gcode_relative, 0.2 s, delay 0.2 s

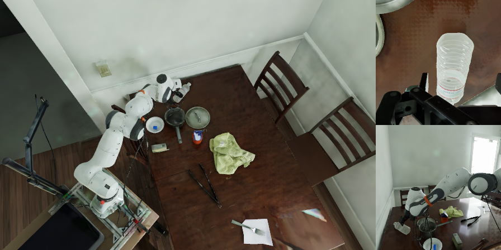R 816 176 109, 36 3 -93, -8 100 0, 88. Camera 60 -588 1692, 34 29 -89, 64 -76 0

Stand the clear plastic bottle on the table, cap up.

G91 G1 X10.8 Y-0.1 Z-28.0 A0.0 B0.1 C0.6 S88.6
